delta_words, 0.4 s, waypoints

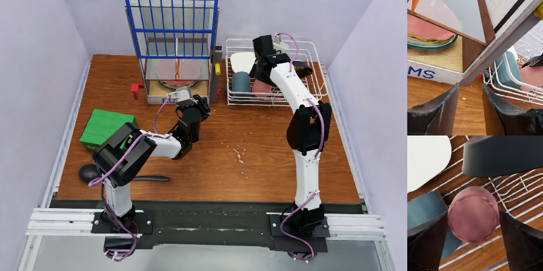R 289 806 720, 35 71 61, 87 0 -49, 67. L 25 791 594, 9 5 99, 86 -50 -5, 30. Camera 934, 4 87 48, 100 -5 0

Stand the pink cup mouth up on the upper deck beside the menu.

R left 40 up 112 near 45 tipaway 12 cw 3 tipleft 20 close 41 L right 87 up 35 near 42 tipaway 2 tipright 35 open 1
